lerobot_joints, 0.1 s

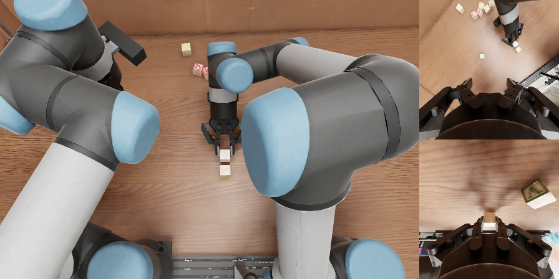R joints -164 -61 106 -92 -79 11, 321 32 41, -71 -1 -71, 1 -100 1, 28. L joints -204 -117 117 -90 -90 18, 325 250 331, 0 0 -100, -68 -74 0, 85. Camera 24 40 916, 35 4 -93, -1 -100 -4
{"right_j1.pos": -163.9, "right_j2.pos": -60.6, "right_j3.pos": 106.1, "right_j4.pos": -91.6, "right_j5.pos": -79.1, "right_j6.pos": 11.5, "right_grip.pos": 33, "left_j1.pos": -204.5, "left_j2.pos": -117.3, "left_j3.pos": 117.0, "left_j4.pos": -89.7, "left_j5.pos": -90.0, "left_j6.pos": 18.2, "left_grip.pos": 100}

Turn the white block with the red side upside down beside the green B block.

{"right_j1.pos": -163.9, "right_j2.pos": -60.8, "right_j3.pos": 106.6, "right_j4.pos": -92.1, "right_j5.pos": -79.0, "right_j6.pos": 11.6, "right_grip.pos": 0, "left_j1.pos": -204.5, "left_j2.pos": -117.3, "left_j3.pos": 117.0, "left_j4.pos": -89.7, "left_j5.pos": -90.0, "left_j6.pos": 18.2, "left_grip.pos": 100}
